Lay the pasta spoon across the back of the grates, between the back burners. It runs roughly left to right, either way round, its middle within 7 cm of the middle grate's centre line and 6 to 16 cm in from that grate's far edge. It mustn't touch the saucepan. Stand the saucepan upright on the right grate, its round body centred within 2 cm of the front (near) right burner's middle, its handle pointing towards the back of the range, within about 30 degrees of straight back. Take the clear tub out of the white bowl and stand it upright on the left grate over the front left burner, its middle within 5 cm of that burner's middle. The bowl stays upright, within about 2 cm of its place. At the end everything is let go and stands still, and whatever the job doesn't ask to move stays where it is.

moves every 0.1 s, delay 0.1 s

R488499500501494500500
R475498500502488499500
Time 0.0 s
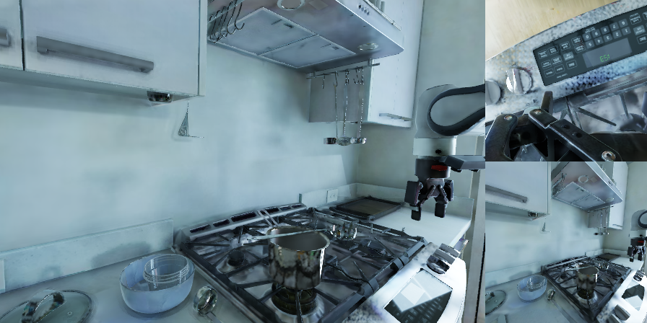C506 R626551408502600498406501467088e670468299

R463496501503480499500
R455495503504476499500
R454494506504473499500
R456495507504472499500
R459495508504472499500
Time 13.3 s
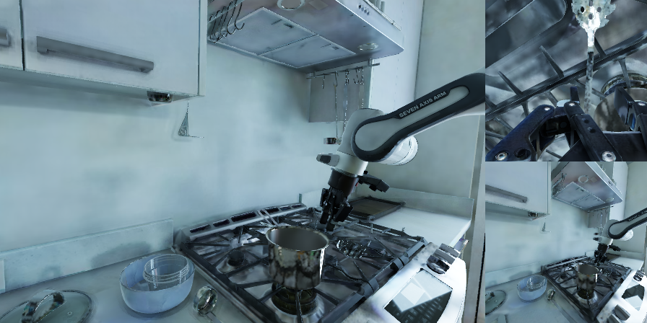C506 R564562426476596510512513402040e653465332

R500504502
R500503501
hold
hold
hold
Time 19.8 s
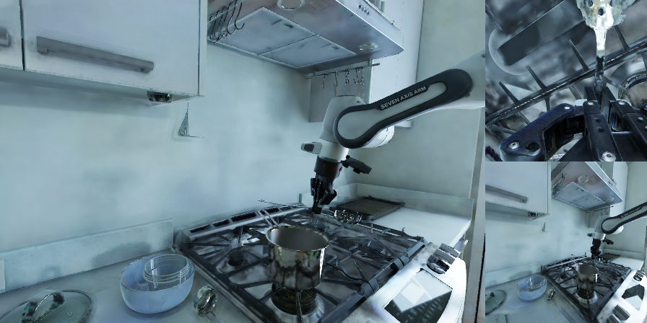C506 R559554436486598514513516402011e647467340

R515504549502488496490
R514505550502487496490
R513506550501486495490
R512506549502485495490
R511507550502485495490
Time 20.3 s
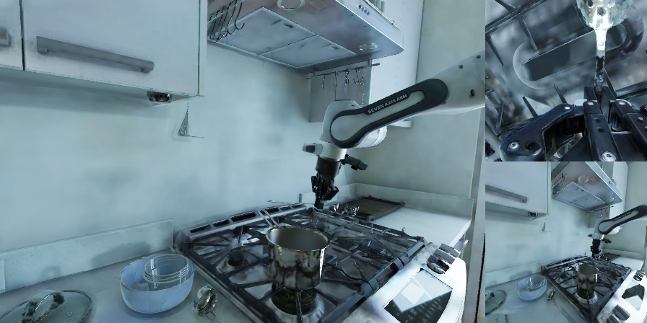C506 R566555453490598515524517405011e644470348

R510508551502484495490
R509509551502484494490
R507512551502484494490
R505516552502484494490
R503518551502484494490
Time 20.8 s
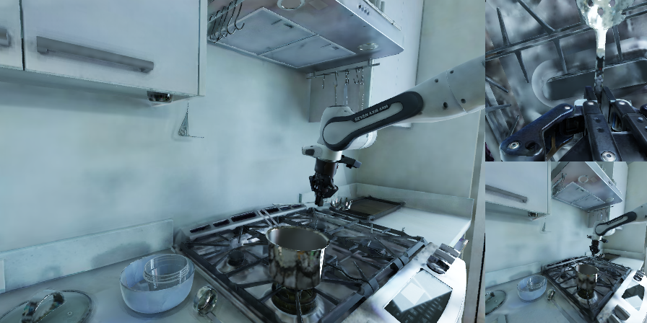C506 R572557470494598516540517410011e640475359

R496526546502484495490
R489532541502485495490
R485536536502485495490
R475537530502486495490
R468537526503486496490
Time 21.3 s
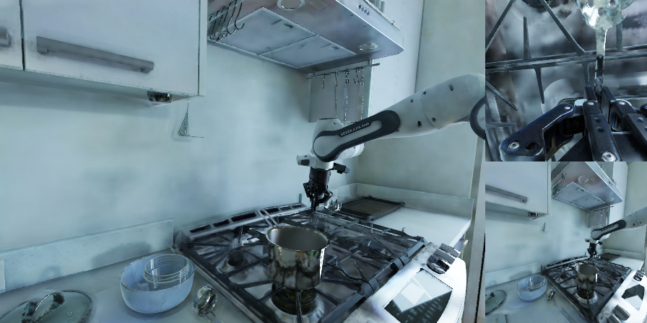C506 R572567484499598517553515417011e634485370

R462534523503486496490
R454525516503489498490
R447517511503491499490
R448510507502493499490
R450506503501495499490
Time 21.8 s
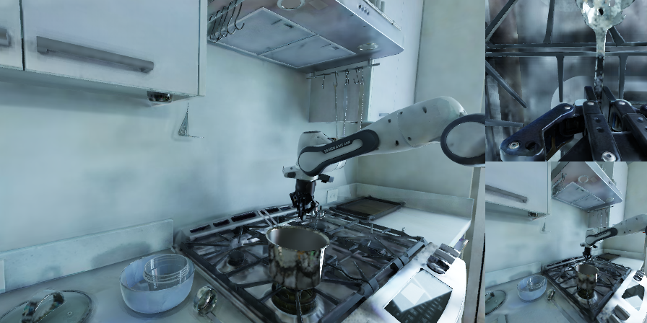C506 R560578489500598519562515423011e627496378

R455504502501497499490
R460504503
R469504503
R475508503
R479510502
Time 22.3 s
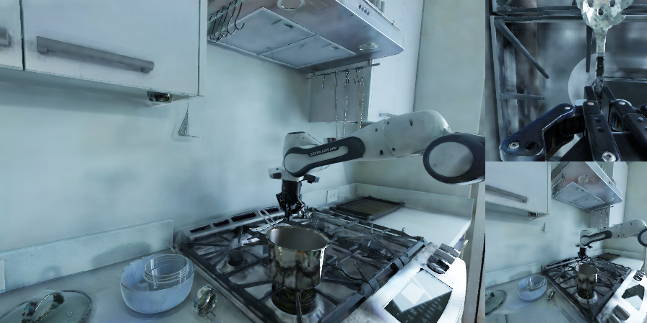C506 R548579489500598519564514425011e620505381

R481511501
R481510500
R483508499
R485509498
R488510498
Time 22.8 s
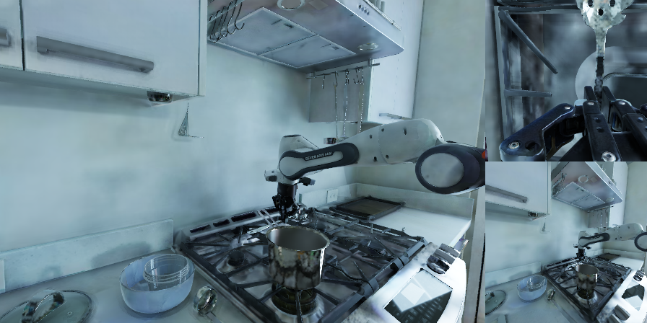C506 R544581490500598519564514424011e618510382

R490511497
R491510497
R491507497
R490504498
R490504498
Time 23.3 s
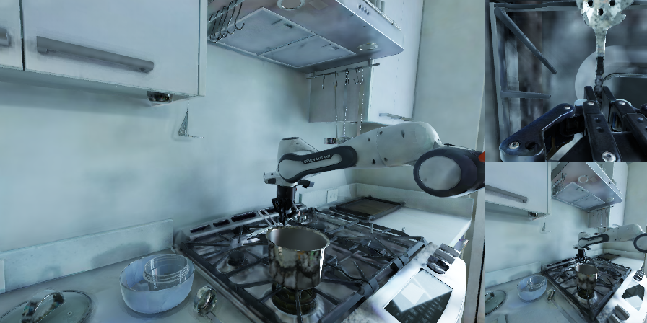C506 R544584490501598519564514424011e617512383

R490504498
R490504498
R490504498
R490504498
R491504498
R493503499
R496502501
R498502503
R499502503
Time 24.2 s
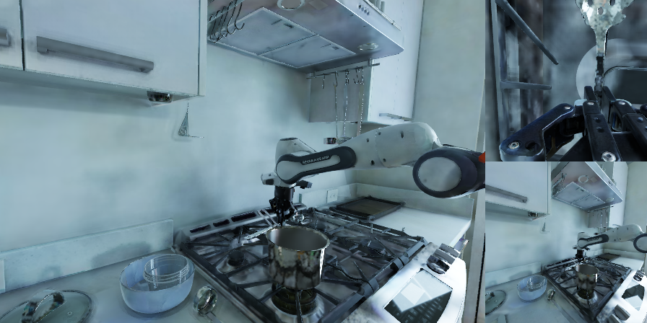C506 R542584489501598519565514425011e616512382

R499501503
R500501503
R500501503
R500501503
R500501503
R500501503
R500501503
R500501502
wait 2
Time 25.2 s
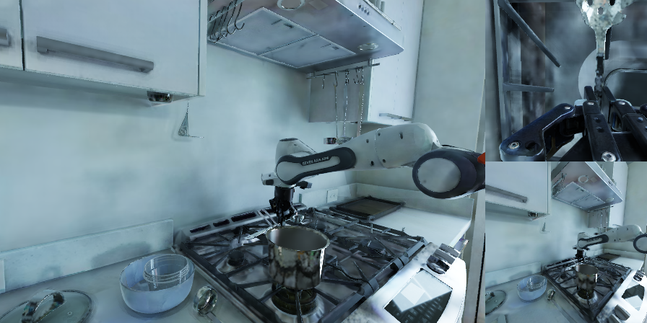C506 R542585490501598520565515425011e616513383

hold
R499500499500500501533
R499500499500500501533
R500500499500500500531
R500501498500500500522
R501501498499500500512
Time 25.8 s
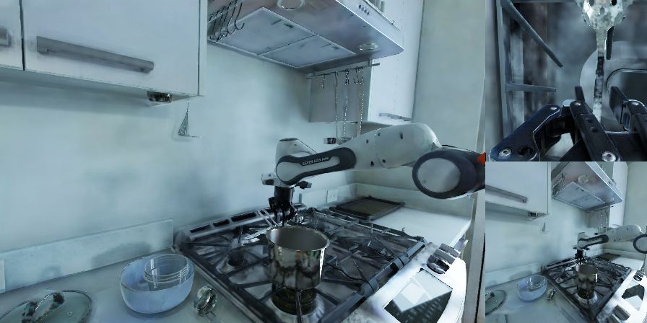C506 R541584490500598520565515426036e616513383

R501501498
R501501498
R501500498
R501500498
R501500498
R501500498
R501500498
R501500498
R501486497
R501472497
R501453486
R502439475498501500500
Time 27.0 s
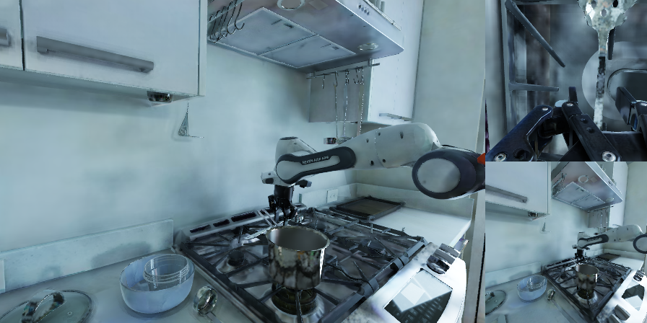C506 R541582491500598521565516426043e616512382

R503436455497502500500
R505439439496504500500
R508455431495505500500
R511470428494505500500
R514480430494505500500
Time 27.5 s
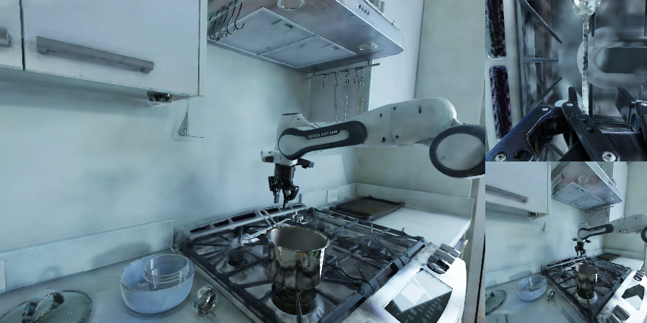C506 R539561480499598522562518423043e619499375

R515490445495503500500
R514492447496503500500
R512493446496504501500
R509492442497504502500
R507493451497503502500
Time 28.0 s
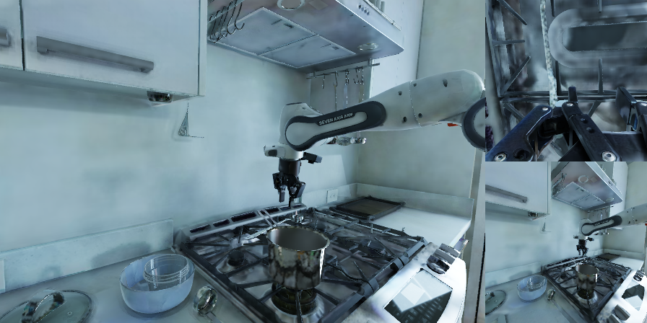C506 R541556463501598518558514420043e624486365

R508492449498503502500
R508493447498504503500
R508493443498504503500
R508495452498503503500
R508494450498503502500
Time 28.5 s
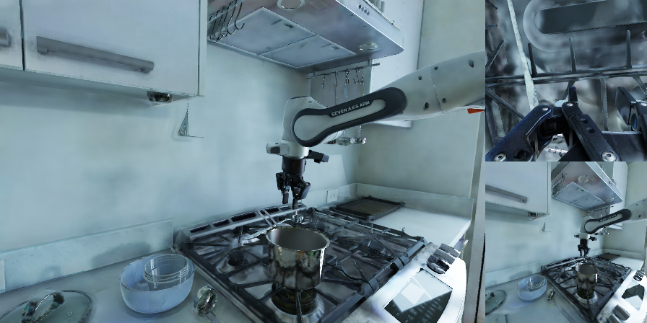C506 R541554450500599515554513417043e629479357

R508495448498504503500
R508495443498504503500
R507496452499503502500
R508495451499503502500
R508495449499504502500
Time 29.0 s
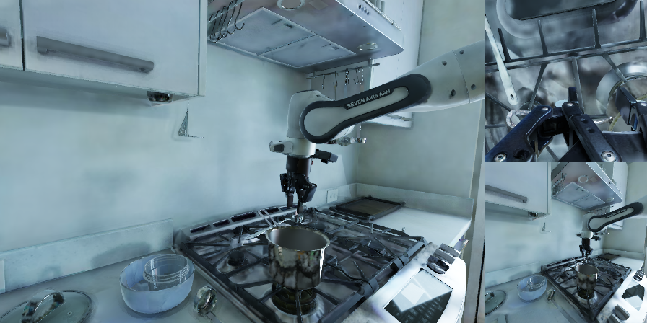C506 R542552435499599513549512414043e634473349

R508496445499504503500
R507496454499503503500
R507496452499503503500
R508496450499503503500
R508496446499504502500
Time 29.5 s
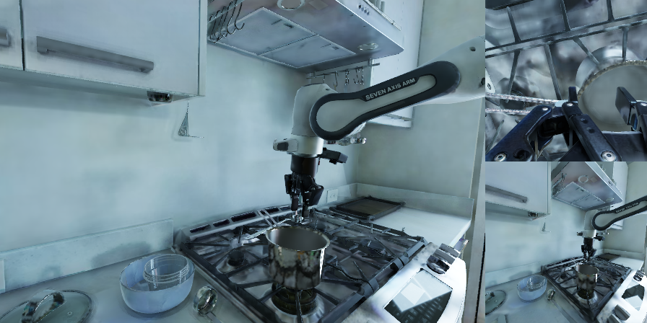C506 R542551420499599511545511411043e639469342

R507497455499502502500
R507498453500502502500
R508499451499503502500
R508500448499503502500
R508500457500502502500
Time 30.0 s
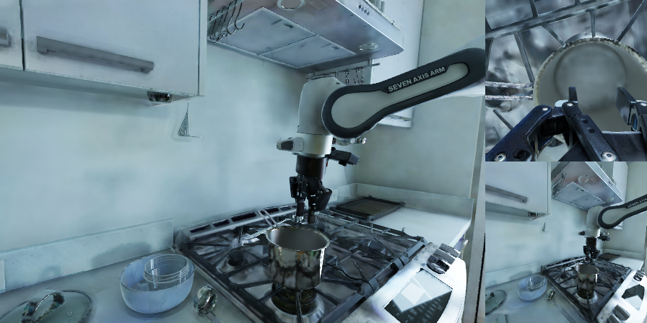C506 R543550404498600509541509409043e645466335

R508503461
R508505466
R507507468
R507507471
R506505475
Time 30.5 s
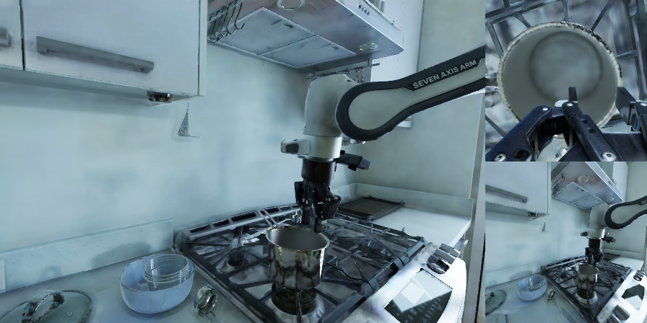C506 R543552393498600509539509409043e649465330

R506505480
R505506484
R505507486
R504508486
R504508486
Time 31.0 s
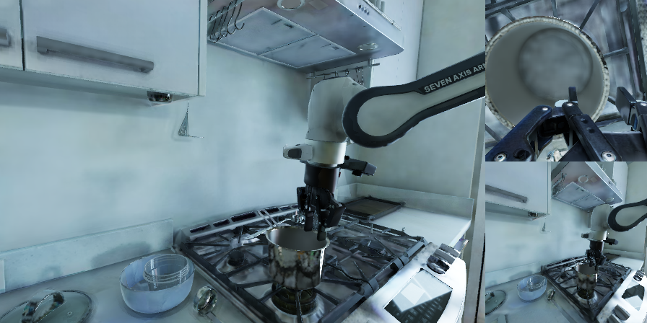C506 R544554388498600509539509409043e650465328

R504507487
R504504488
R504501490
R504499491
R503498491
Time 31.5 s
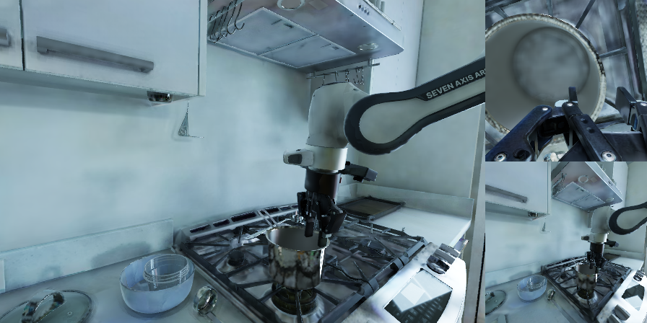C506 R544557387498600509539509409043e650465328

R503498492
R503498495
R502499497
R502500498
hold
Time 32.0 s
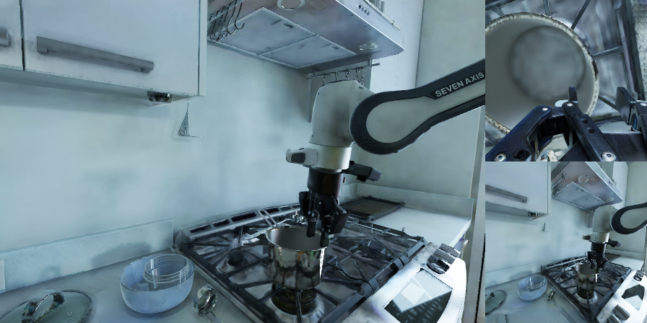C506 R545556385497599510540510409043e652464326

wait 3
R499509500
R498518500500501501500
R498525501
R498529502500502500500
R497528503
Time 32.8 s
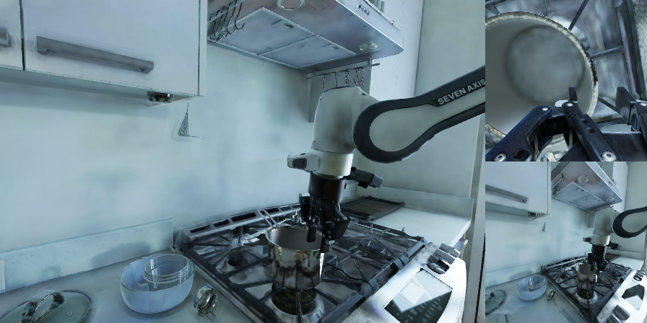C506 R545560385495599510539511408043e652464326

R496526505
R495521506
R495517506
R496511506500500499460
R497507506501500499460
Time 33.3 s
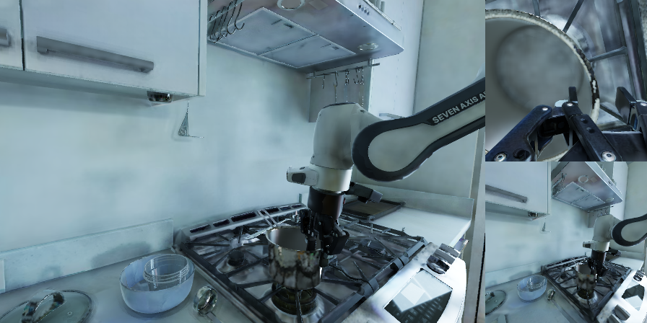C506 R544568384495599509537510408041e650465328

R497504506501500499460
R498503506501500499470
R498503506501499498480
R499504505501499498490
R499504504501499498493
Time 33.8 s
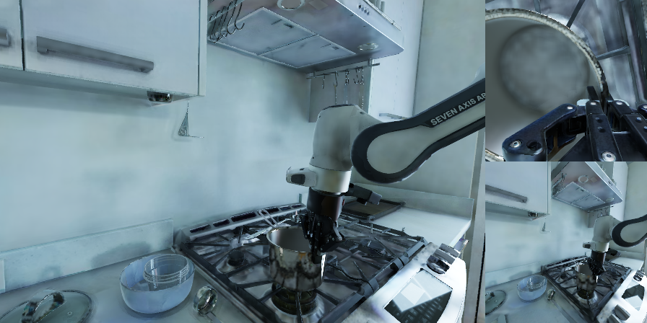C506 R544568385495599509537510408007e650465328

R499504504501499498493
R499504504501499498493
R499504504
R499504504
R499504504
R499504504
R499498504
R499492504
R499483504
R499473504
R499468504
R498463505
R496465507
R497469507
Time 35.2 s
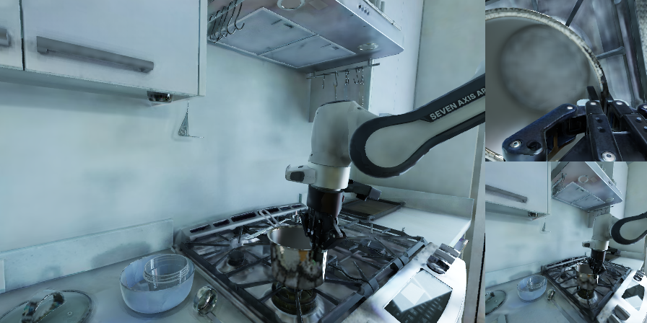C506 R544566384497600508537509408007e650465328

R498473506
R499476505
R499477505
R499477505
R499479505
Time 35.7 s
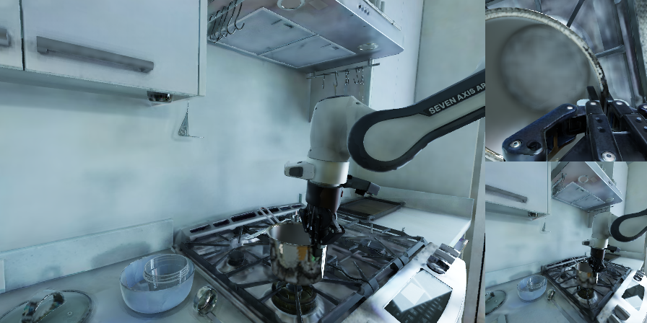C506 R544563385497600508537509408007e650465328

R500484504
R501492503
R501499502
R501504502
R500505502
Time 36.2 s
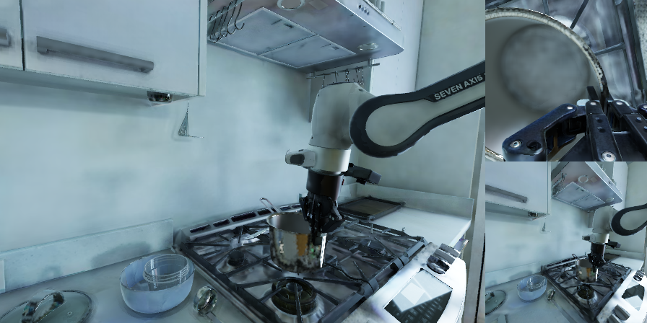C506 R544557385496599510537511408007e651464327

R500505502
R500505502
R500505502
R500505502
R500505502
R499505501
R499505501
R499504500
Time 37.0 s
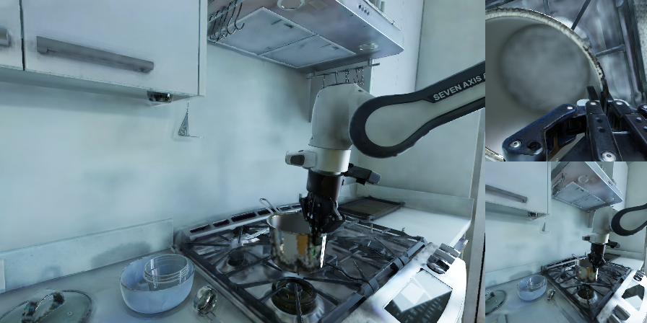C506 R544558386496599510538511408007e651464327

R499503500
R499502501
hold
hold
hold
R499501500
R499501500
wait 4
R509501509
R520501518500499500493
R531501527500497500493
R540500532500497501493
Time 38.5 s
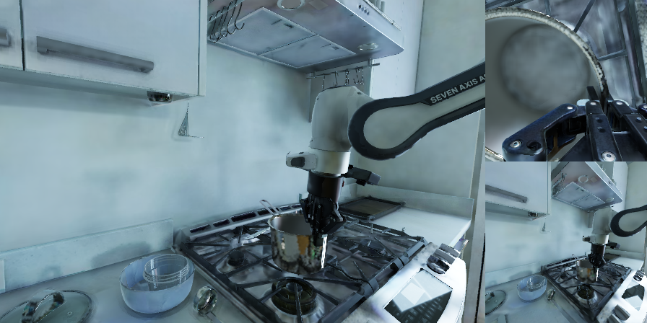C506 R546559388497600509539510408007e651464327

R544498532500497502493
R533496520500498502493
R531495517500497503493
R530495516500496504493
R534496520500496504493
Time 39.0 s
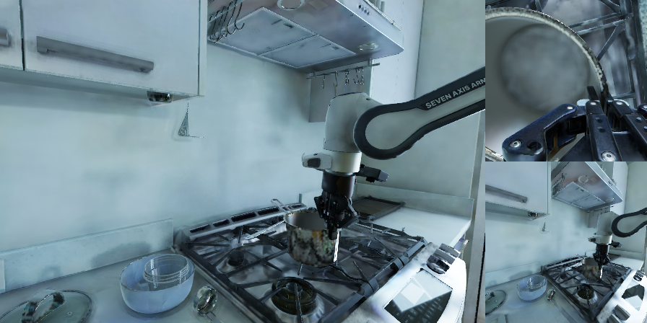C506 R559559400499600509543509410007e655464326

R528497517500497504493
R530497518500497504493
R530497519499496504493
R533497522499496504493
R526496517500497504493
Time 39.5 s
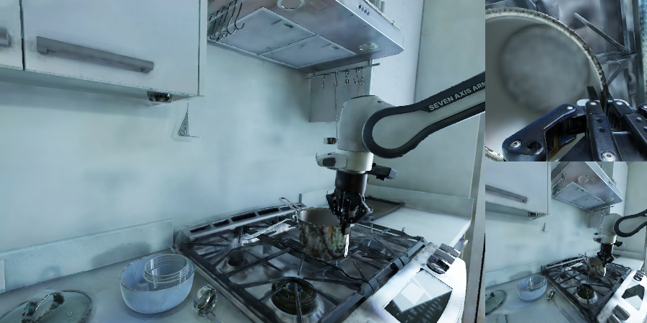C506 R571559409499600509547509412007e659464325

R527496518500497504493
R528496519500496505493
R532497523500495505493
R526497518500497505493
R527497519500497504493
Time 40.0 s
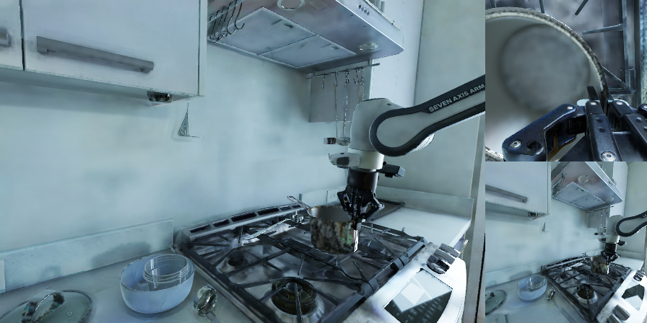C506 R583559418499600509552508415007e661464325

R527497519500496504493
R530497522500495504493
R523497518500497504493
R525496520500497504493
R526496522501497504493
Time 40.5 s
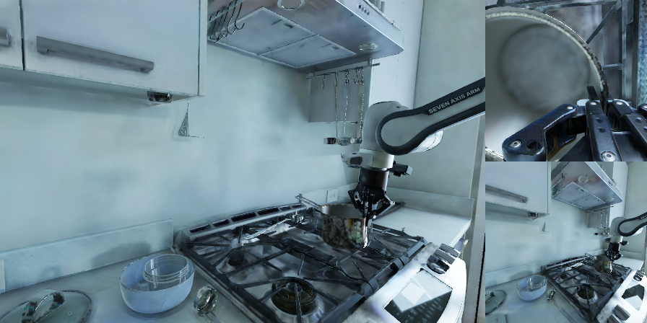C506 R595559427498600508555507417007e663464326

R529496526501496504493
R522496521501497504493
R523496524501497504493
R524496526501497504493
R527496531501496504493
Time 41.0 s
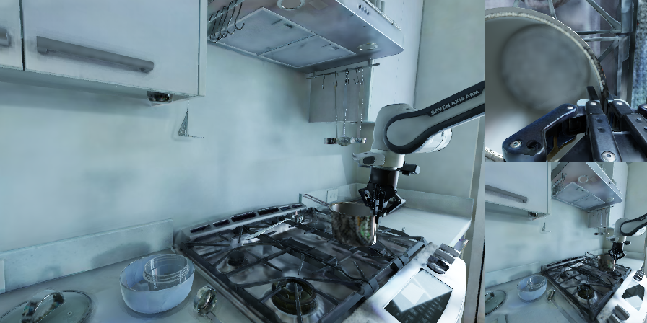C506 R607559434497600508559508420007e664464327

R520496527500497504493
R521497529500497504493
R521498531500497504493
R524499533500497504493
R516499528500498504493
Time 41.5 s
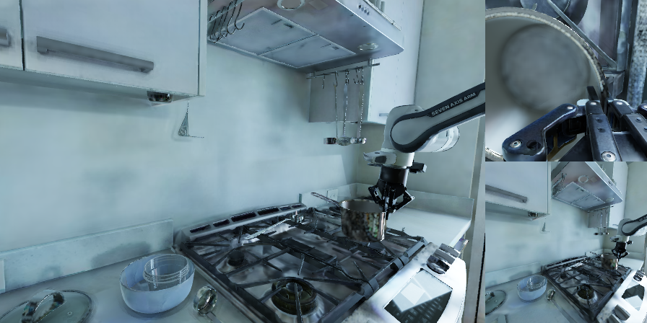C506 R619559443497600508563508423007e664464329

R518500529500500504493
R518500531500500504493
R521501534500500505493
R524503536500500505493
R523505534500501505493
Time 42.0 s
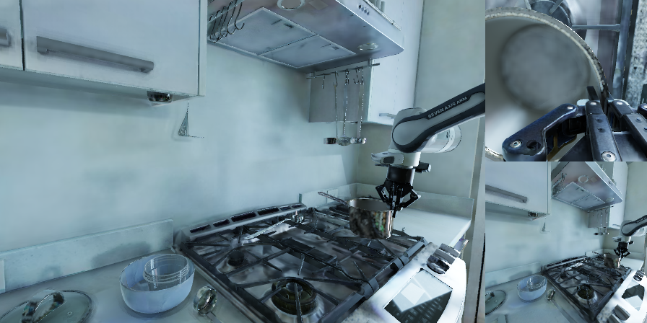C506 R631560451497600508565508424007e663464334

R518506531500501504493
R508504524500501504493
R502505520500501504493
R499506518501501505493
R499506516501501505493
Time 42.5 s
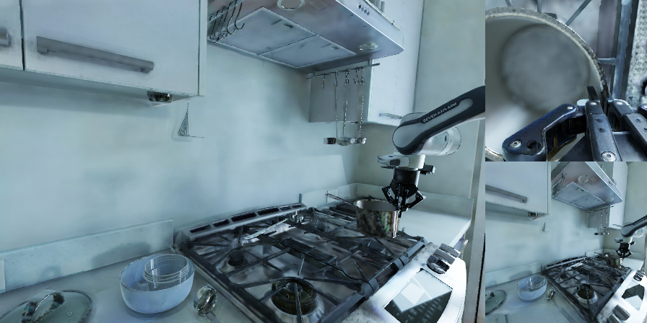C506 R640563459498600507565507424007e661465340

R500506515501501505493
R500504514501501504493
R497505512501501504493
R495505511501501505493
R493507510501501505493
